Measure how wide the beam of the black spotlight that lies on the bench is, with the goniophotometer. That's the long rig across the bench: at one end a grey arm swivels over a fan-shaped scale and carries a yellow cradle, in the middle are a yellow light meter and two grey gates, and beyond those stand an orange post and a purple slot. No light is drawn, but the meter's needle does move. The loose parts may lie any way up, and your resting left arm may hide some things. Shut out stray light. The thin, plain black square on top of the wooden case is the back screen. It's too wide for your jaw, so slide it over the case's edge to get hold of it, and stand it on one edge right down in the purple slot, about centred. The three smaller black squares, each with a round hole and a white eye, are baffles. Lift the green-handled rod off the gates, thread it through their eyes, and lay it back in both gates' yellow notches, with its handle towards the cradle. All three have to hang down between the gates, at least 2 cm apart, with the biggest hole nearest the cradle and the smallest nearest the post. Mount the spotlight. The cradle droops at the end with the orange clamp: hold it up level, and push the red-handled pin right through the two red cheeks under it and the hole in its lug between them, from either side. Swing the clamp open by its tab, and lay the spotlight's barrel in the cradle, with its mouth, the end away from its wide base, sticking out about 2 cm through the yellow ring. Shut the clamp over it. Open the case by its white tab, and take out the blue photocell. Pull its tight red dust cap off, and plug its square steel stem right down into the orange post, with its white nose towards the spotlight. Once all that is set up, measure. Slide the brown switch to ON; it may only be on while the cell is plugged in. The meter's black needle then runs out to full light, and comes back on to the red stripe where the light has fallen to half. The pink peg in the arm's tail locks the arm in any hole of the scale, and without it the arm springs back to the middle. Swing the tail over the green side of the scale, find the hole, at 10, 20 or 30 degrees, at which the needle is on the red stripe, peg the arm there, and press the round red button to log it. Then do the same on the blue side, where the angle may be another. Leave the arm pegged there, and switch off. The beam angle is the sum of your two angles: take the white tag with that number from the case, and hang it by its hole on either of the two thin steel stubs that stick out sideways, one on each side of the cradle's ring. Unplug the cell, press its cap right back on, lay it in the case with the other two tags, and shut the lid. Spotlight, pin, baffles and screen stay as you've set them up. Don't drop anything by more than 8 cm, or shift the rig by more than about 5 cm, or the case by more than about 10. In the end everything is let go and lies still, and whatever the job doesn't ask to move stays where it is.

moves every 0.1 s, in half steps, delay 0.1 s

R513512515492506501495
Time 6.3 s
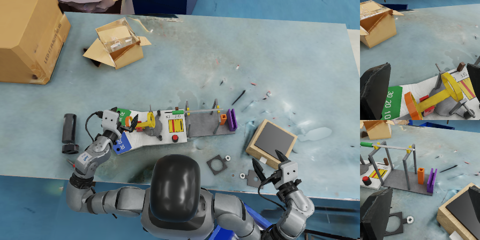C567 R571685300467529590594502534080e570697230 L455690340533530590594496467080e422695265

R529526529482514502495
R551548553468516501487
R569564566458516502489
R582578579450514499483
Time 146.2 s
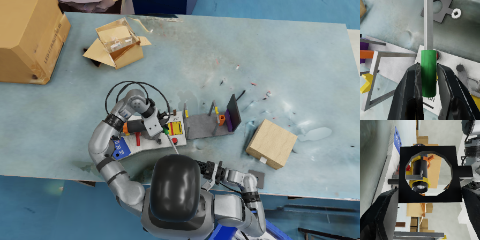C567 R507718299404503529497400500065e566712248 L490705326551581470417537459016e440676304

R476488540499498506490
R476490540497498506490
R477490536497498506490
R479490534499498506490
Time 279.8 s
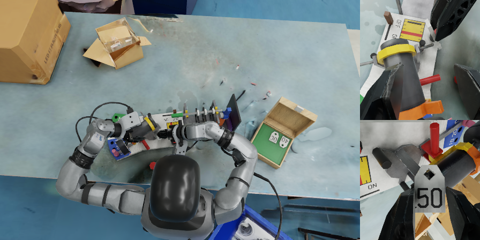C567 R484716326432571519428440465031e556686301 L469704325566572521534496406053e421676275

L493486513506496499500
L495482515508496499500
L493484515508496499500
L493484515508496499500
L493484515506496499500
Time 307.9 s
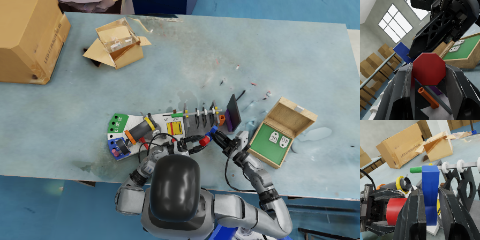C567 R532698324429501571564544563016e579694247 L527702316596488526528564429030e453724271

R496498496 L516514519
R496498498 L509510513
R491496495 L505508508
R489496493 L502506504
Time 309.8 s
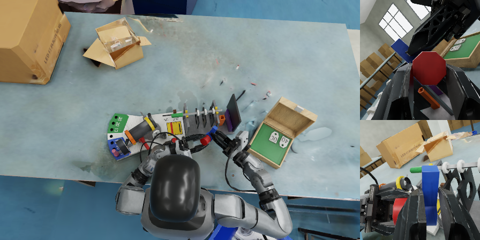C567 R530696322426498567560543568016e579694247 L528704318595490528528563428046e453724272

R513510511496508498490 L499490494
R513510511496508498490 L500490496
R513510511496508498490 L498490496
R513510511496508498490 L479494490
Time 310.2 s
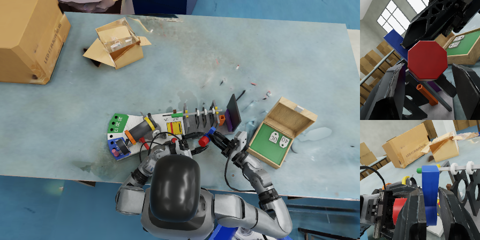C567 R530696322426498567560543568016e579694247 L528704317596490528527564428048e452724271

R513510511498508498490 L458496486
R513510511498508498490 L446494481502502500500
R513508511498508498490 L444488479502502504500
R529508509493502485490 L451480487493504511517
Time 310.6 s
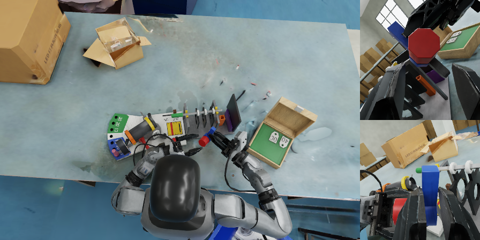C567 R530697322426498567560543567016e580692247 L519706315596494529526563427048e447722269

R547512510489498473490 L457468496483506516517
R588516512490490457490 L435452510462510518520
R618518517491486451490 L409438517445512517513
R645526520496486442490 L389434513436504506511
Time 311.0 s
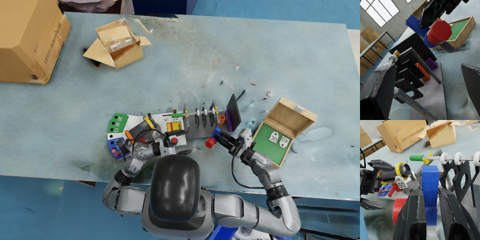C567 R540699322421518559561535571016e582685250 L508701317596511524515551415073e439717270

R659534523502488440490 L380432509435492496506
R657546519498490432490 L380442507442474485500
R654564513487494425490 L382448507450462483500
R635572505474496420490 L400462506462456484500
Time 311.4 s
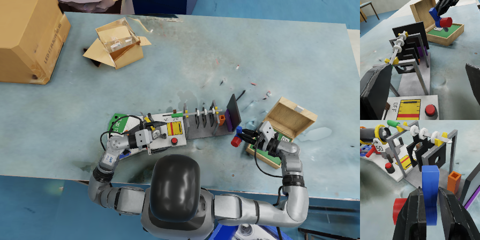C567 R562704325426547549560511579016e584678258 L488693319594517530527514405077e430709271

R623574500466500421490 L416466504477456488500
R606570494460500421490 L442476502485466493500
R600566491458502422490 L458480500492474497500
R589562489457502424490 L476484502496486498500
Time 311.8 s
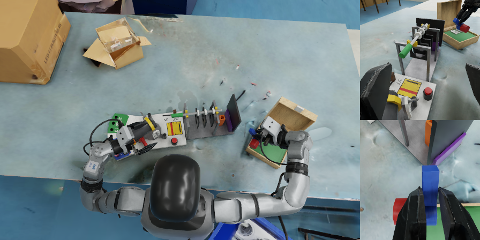C567 R577714326452581533556499583016e583676267 L477689319586518547548500412077e428707265

R583560486455504426490 L486488501500494498500
R573546489462504433490 L492490501e491488489
R569536489466504441490 L492490503e491488489
R556524493474506454490 L494490503
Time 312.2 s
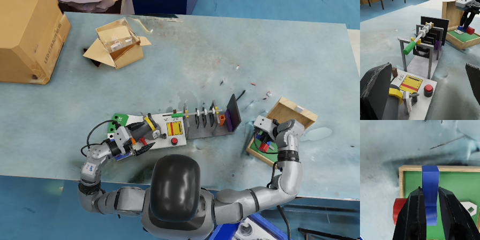C567 R585723325484598510553500585016e581676275 L476689319585519548550498413077e427706264

R550514495482506463490 L496488504
R538506496492506477490e495488513 L496490502
R528500499499506486490e498486504 L496492502
R520498502501506494490 L496492502
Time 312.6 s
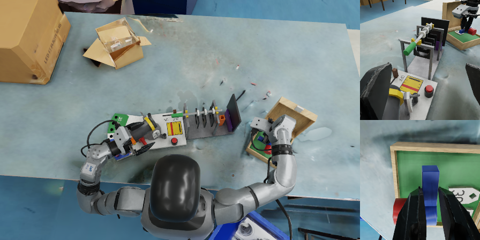C567 R589725324498600500552501586016e579676279 L476689319585518549550499413077e427706263

R518496502504506496490 L494492503
R519492506505506493490 L494492503
R515492509506506495490 L494492503
R517492506506506495490 L496492502
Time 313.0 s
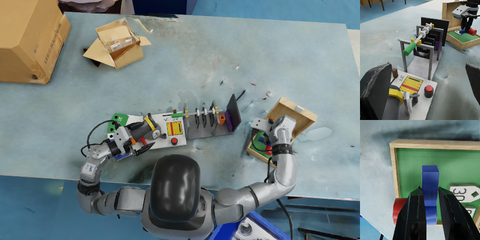C567 R589726323498600499552502585016e579676279 L476689319585518549550499413077e427706263

R517492508505506493490 L494492503
R517492508507506493490 L496492502
R517492508505506493490 L496494502
R515492509506504495490 L496494502
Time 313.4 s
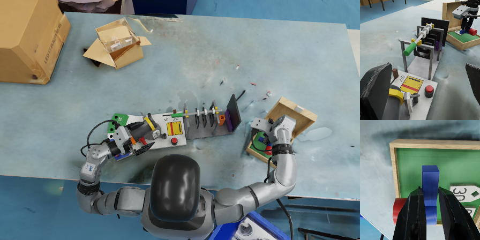C567 R589726323498600499552501585016e579676279 L476689319585518549550499413077e427706263

R517494506506506495490 L496494502
R517494506506504495490 L496494502
R517492506506504495490 L496494502
R517494506506506495490 L496494502
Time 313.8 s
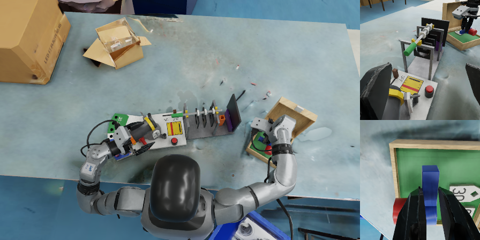C567 R589726323498600499552501585016e579676279 L476689319585518549550499413077e427706263

R517494506506506495490 L496494502
R517492506506506495490 L496494502
R517494506506506495490 L498494500
R517494506506506495490 L498494500
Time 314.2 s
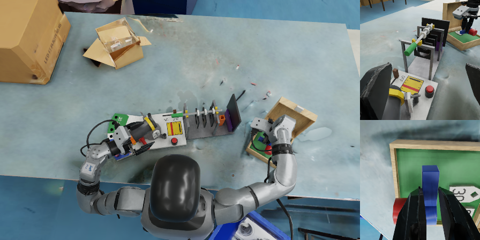C567 R589726323498600499552502585016e579676279 L476688319585518549550499413077e427706263

R517492506506506495490 L498496500
R517494506506506495490 L498496500
R517494506505506493490 L498496502
R517492506505506493490 L496496502
R517494506506506495490 L498496500
R519494506506506495490 L498496500
R519492506506506495490 L498496500
R517494506506506495490 L496496502
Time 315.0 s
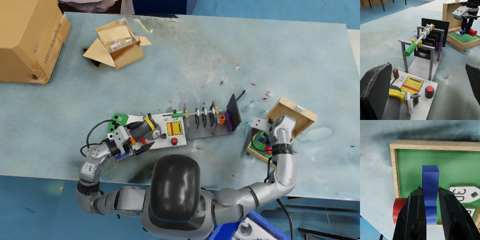C567 R589726323498600499552502585016e579676279 L476688319585518549550499413077e426706263

R517494506506506495490 L496496502
R517494506506506495490 L498496502
R517494506506506495490 L498496500
R517492506506506495490
R517494506506506495490
R517494506506506495490 L498496500
R517494506506506495490 L498496502
R517492506506506495490
R517494506506506495490
R515494505504504496490
R513494505504504496490
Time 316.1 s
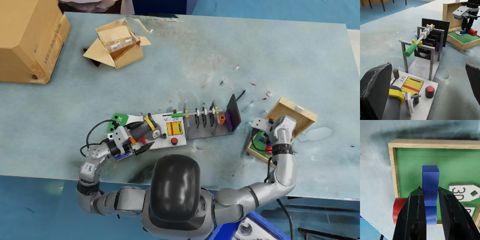C567 R589726323498600500553501585016e579676279 L475688319585518549550499414077e426705264

R513494505504504496490
R511494507506502495490
R511494507504502496490
R511494505504502496490
R511494505504504496490
R511494505504502496490
R513494505504504496490
R515508509504504496490
R519522510505506493490
R521530510505506493490
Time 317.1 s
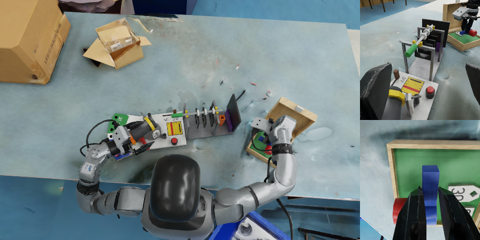C567 R589727324498600501554500584016e579677279 L475688319585517549550499414077e426705264

R521530506503506494490
R517522506503504494490
R514518503501504494490
R514508503501502494490
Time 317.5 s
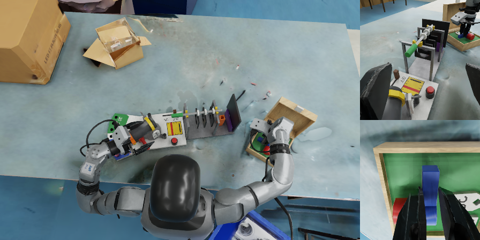C567 R590732325499600501555499583016e578679280 L475688319585517549550499414077e426705264

R514502503502502496490
R514498503501502494514
R512498503501502494514
R512498503501502494511
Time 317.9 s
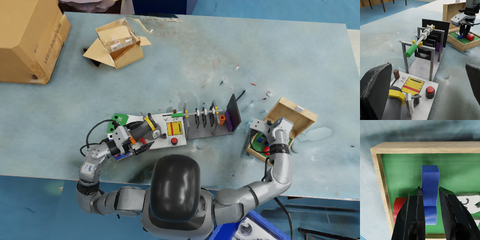C567 R591733324499600501555500583027e578679280 L475688319585517549550499414077e426705264

R512498503504502496500e500486502
R512498503504502496500e500486502
R508496501
R508500501
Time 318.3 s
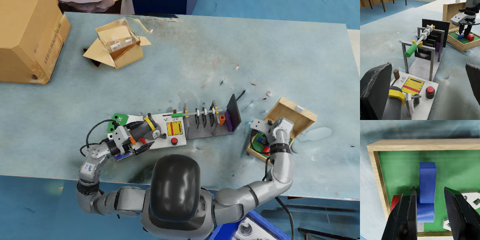C567 R591733324500600501555499583028e578678280 L475688319585517549550499414077e426705264

R510496503
R511496505
R509496505
R511494505
R509494505
R511496505
R511496505
R511496505
R511496505
R511496505
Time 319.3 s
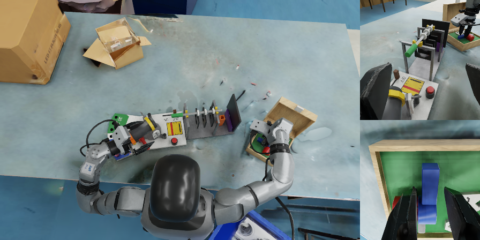C567 R591733324500600501555499583028e578678280 L475688319585517549550499414077e426705264

R508496503
R506496503
R506496503
R506496503
R506496503
R506496503
R506498501
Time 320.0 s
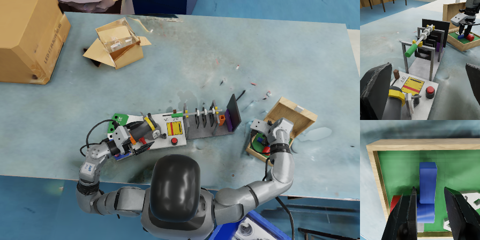C567 R591733325501600502555498583028e578678280 L475688319585517549550499414077e426705264

R506498499
hold
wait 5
R500478500
R500456500
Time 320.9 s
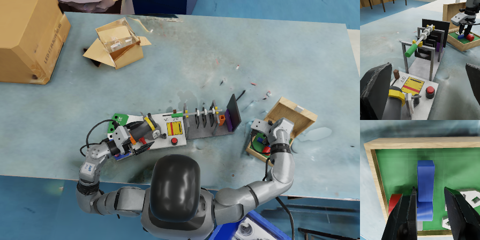C567 R592732325501600503556497583028e579676280 L475688319585517549550499414077e426705264

R500442502502512502500
R502442504504524504500
R507446507513546507500
R511446511519562508500
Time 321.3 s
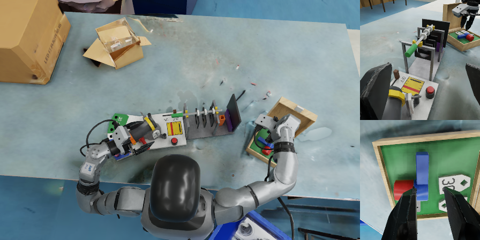C567 R594721326501600506567495574028e579673280 L475688319585517549550499414077e426705264

R511446511525572508506
R509446513529572505506
R509446513532572501506
R509446515534570497500
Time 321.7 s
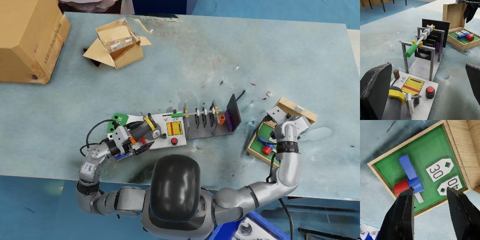C567 R597712328505597522592487537035e579670279 L475688319585517549550499414077e426705264

R514446517539568492500
R518446516543566488500
R518448516547560485506
R509452515549554485506
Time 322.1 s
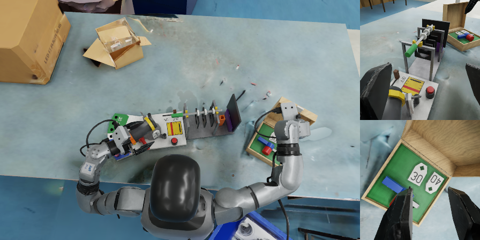C567 R602702331528588539596473492038e580670277 L475688319585517549550499414077e426705264

R502454524555544487506
R506452526563544486500
R511444533575536485500e517548446
R516430541585528482500e514544440
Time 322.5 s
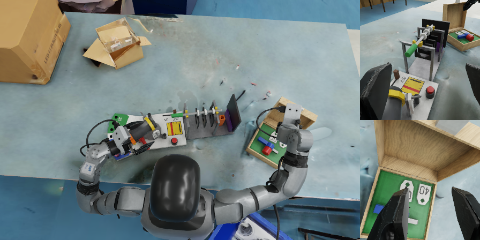C567 R606699333550570552585470458044e581677272 L475688319585517549550499414077e426705264

R516448543585514484500
R513456549589504487500
R526452540581500486500
R523460534571494489500
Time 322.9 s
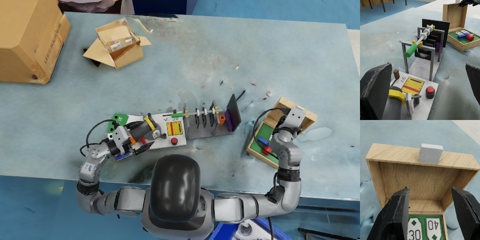C567 R609696340557538572581488442044e582688263 L475688319585517549550499414077e426705264

R520468524554492493500
R514480517538490494500
R511482507522496496500
R504488502510498497500
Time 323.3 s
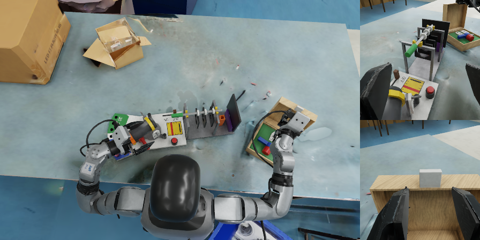C567 R612694343555519582583501444044e580695261 L475688319585517549550499414077e426705264

R500492500
R500494498
R500492498
R500492498
